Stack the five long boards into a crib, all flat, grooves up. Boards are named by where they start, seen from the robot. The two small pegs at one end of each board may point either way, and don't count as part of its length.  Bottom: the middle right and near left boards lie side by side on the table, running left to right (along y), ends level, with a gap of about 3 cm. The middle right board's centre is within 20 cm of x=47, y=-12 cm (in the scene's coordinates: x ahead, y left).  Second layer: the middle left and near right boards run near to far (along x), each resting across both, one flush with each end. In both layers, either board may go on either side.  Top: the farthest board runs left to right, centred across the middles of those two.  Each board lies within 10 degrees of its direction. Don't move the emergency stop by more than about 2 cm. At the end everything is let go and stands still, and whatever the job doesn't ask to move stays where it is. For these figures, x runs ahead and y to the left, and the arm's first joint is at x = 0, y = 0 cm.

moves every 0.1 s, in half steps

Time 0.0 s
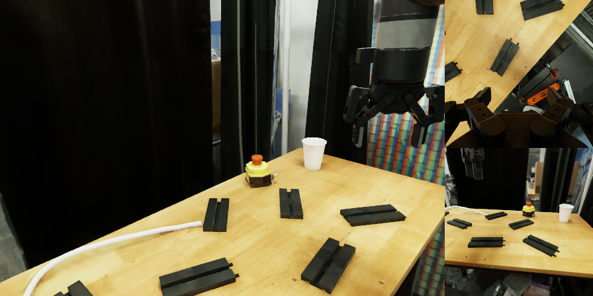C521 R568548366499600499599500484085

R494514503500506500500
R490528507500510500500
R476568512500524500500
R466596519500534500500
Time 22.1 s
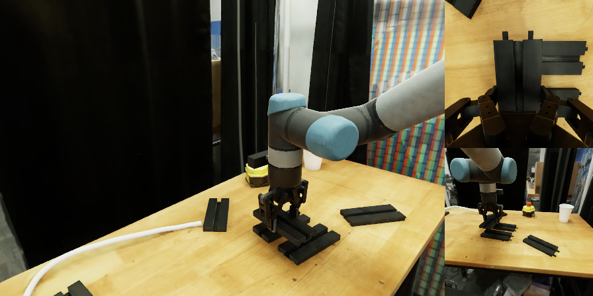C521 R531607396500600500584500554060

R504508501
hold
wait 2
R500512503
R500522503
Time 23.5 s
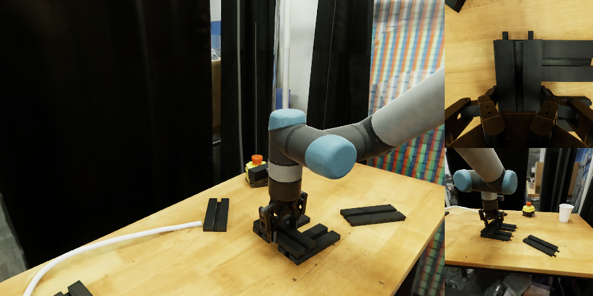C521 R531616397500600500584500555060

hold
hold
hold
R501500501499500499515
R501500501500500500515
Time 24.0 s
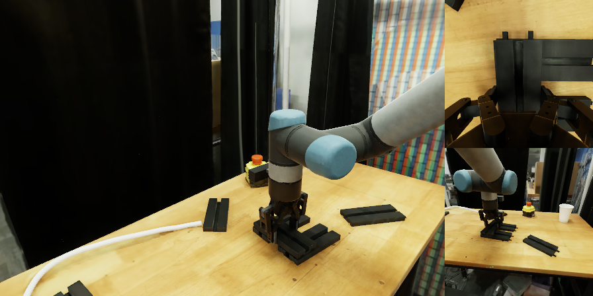C521 R531616397500600500584500555060

R500484503500500500515
R499470501500500500511
R528448512500486500500
R559438520500472500500
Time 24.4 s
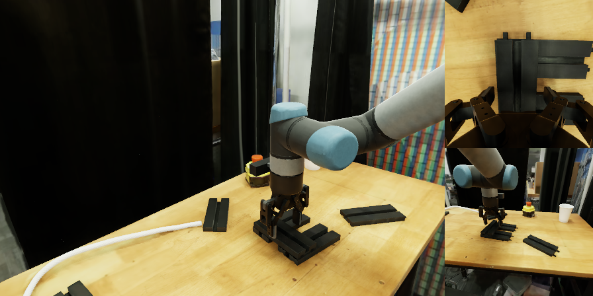C521 R534611398500600500581500558075

R603448537501450501510
R623466542500440500510
R639484548500434500510
R638490547500434500500
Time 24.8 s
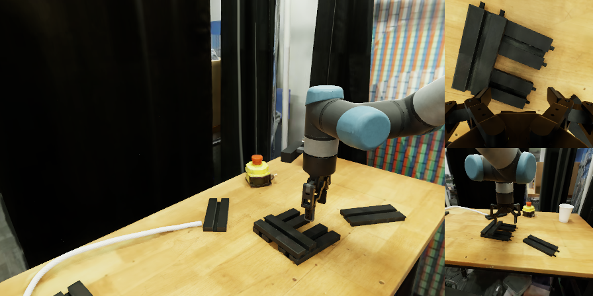C521 R553605404500600500559500581085

R641498547500434500500
R639502545500434500500
R637510545500436500500
R632514544500436500500
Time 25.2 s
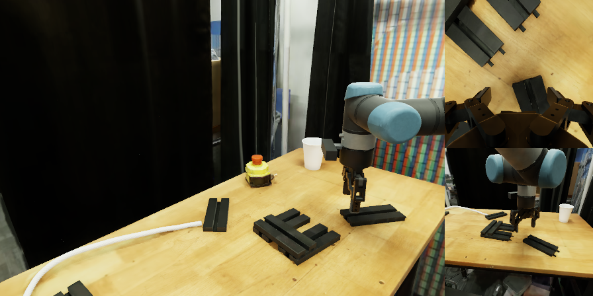C521 R581606414500600500516500599085

R613524538500446500500
R594528531500456500500
R556530520500474500500
R532528510500486500500
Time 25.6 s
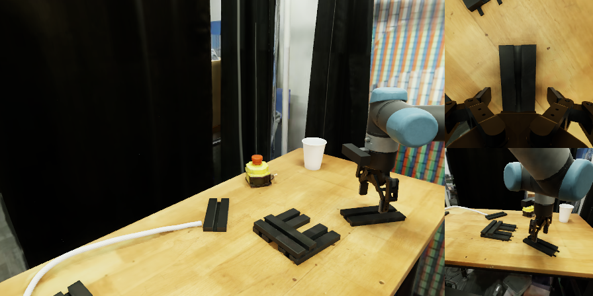C521 R597611419500600500491500600085

R508516503
R506508500
R500500500
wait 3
R499512499
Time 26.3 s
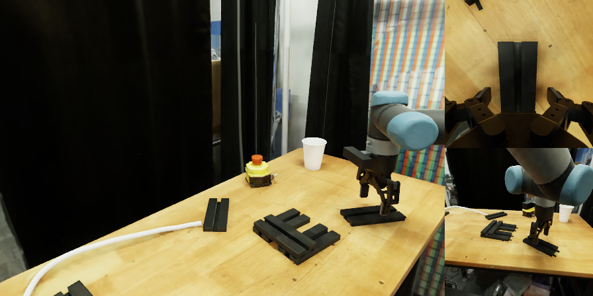C521 R597613419500600500490500599085

R499524499
R500534497
R499534499
R499526499
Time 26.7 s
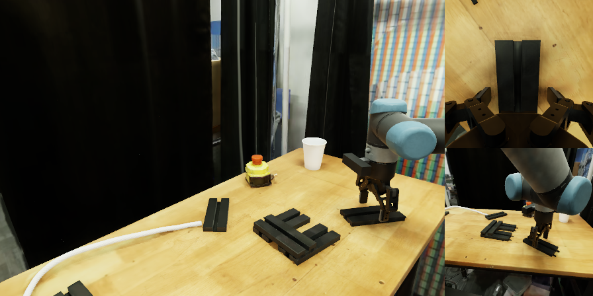C521 R597618419500600500490500599085

R499518499
R499508499
R500504497
hold
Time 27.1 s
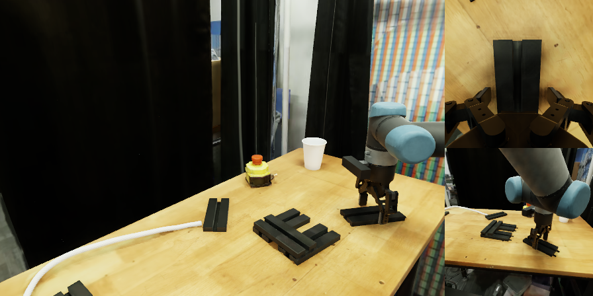C521 R597620419500600500490500599085

hold
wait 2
R500500500500498500460
R500500500500498500460
R500498500500500500460
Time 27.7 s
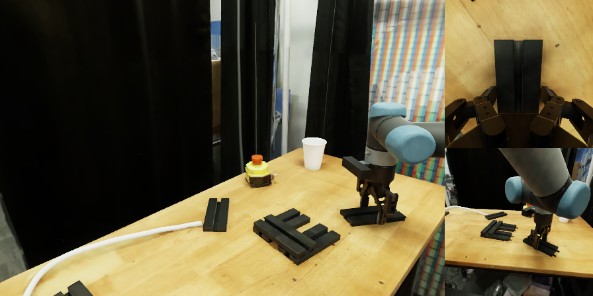C521 R597620419500600500489500599064

R500498500500500500460
R499480499500500500460
R500472500500500500460
R489436497500508500460
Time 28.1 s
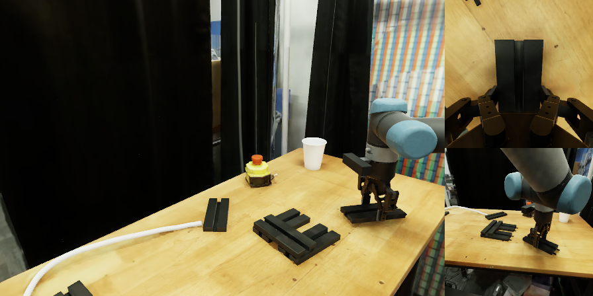C521 R597617418500600499489501599060

R477418497501514499490
R442412492503538500490
R414428486503556500490
R390452482501572501490
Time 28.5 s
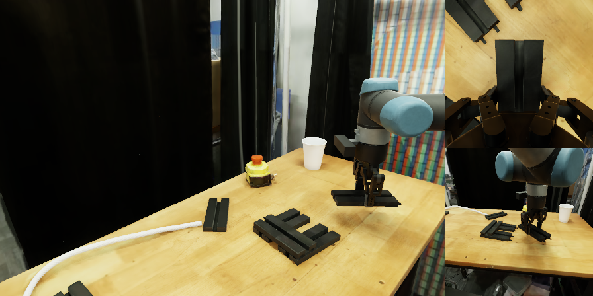C521 R586603416500600500515500599060

R388466480501574499490
R386482480501574499490
R386490480501574499490
R390504482501570501490
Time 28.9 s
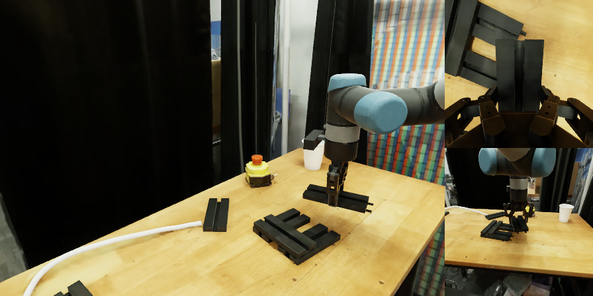C521 R566601412500600500559500581060

R396516482501568501490
R415528485500554500490
R432536488500544500490
R462534495500524500490
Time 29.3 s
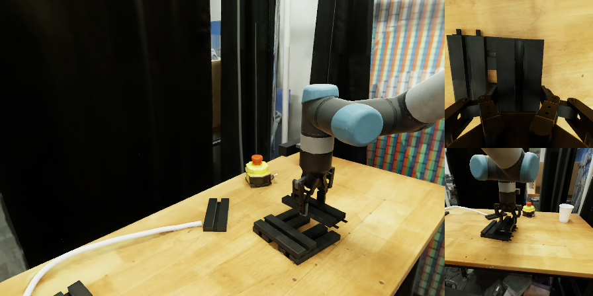C521 R551606408500600500582500557060

R480528500501512501490
R494514503
R497508500
hold
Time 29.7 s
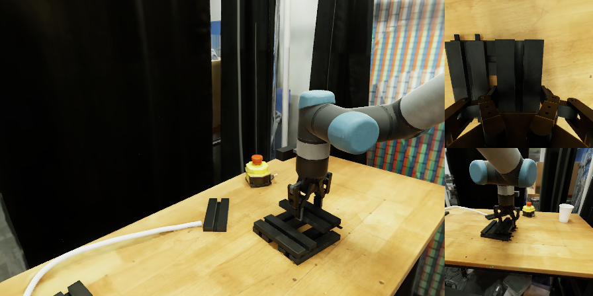C521 R550608408500600500584500555060

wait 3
R499508501
R499516501
R499526501
R499528499
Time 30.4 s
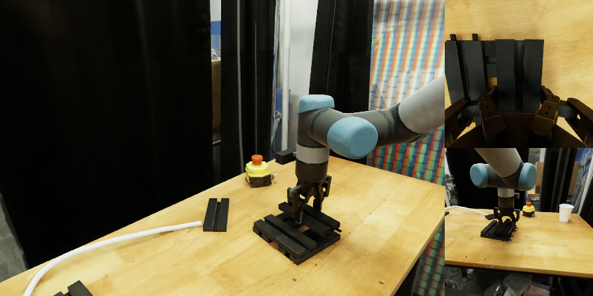C521 R550612409500600500584500555060

R499526499
R499520499
R500514500
R500510500
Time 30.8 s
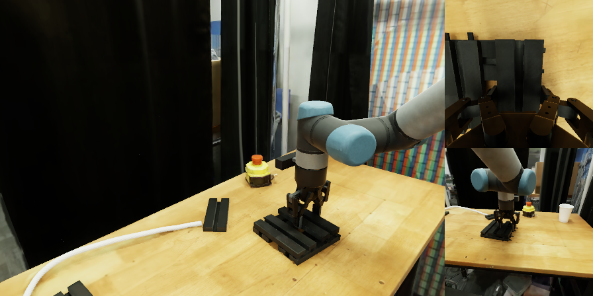C521 R550615409500600500584500555060

R500506497
hold
hold
hold
hold
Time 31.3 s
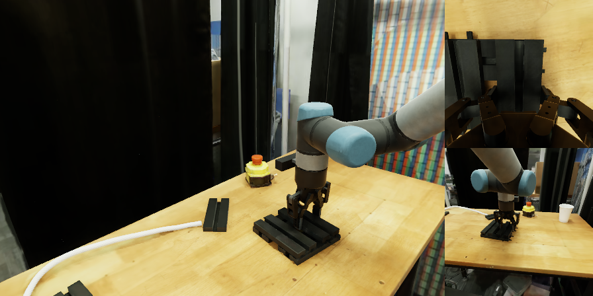C521 R550615409500600500584500555060

R500500500500500500515
R500498500500500500515
R500486500500500500515
R500474500500500500511
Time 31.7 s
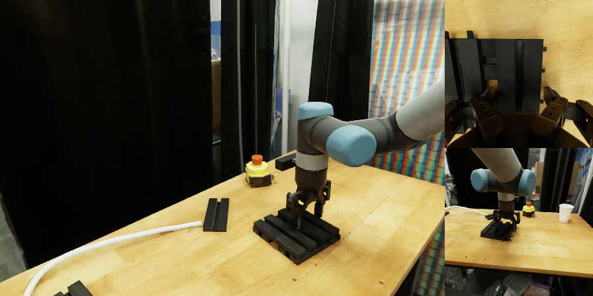C521 R550615408500600500584500555075

R479452510500508500500
R456436518501514499500
R413444532501528499510
R388464540501536499510
